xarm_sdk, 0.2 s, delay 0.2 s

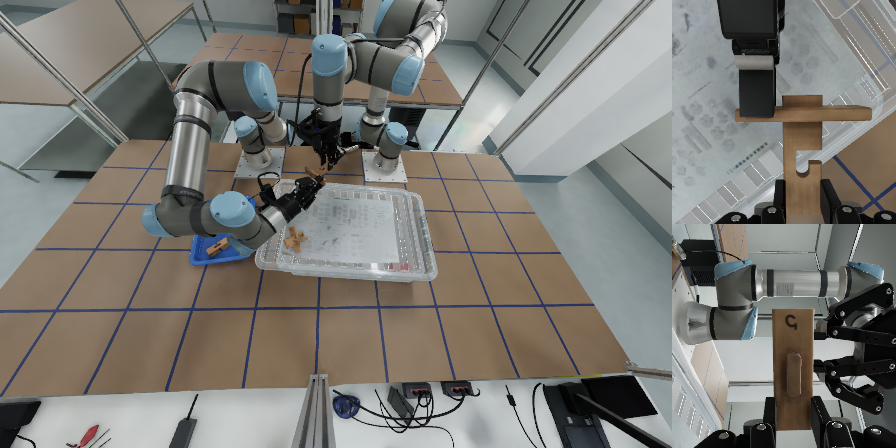R 436 -9 337, -73 68 2, 0 -2 100, 28. L 362 15 349, 0 0 -100, -66 -75 0, 28. Camera 870 7 819, -49 7 -87, 2 100 6
right.set_servo_cartesian([436.1, -9.3, 337.2, 89.1, 0.8, -132.8])
right.set_gripper_position(273)
left.set_servo_cartesian([362.2, 15.5, 348.7, -179.9, 0.0, -41.6])
left.set_gripper_position(273)

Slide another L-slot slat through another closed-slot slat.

right.set_servo_cartesian([418.4, 6.9, 337.4, 88.9, 0.8, -132.6])
right.set_gripper_position(41)
left.set_servo_cartesian([362.4, 15.4, 348.7, -179.9, -0.1, -41.6])
left.set_gripper_position(0)
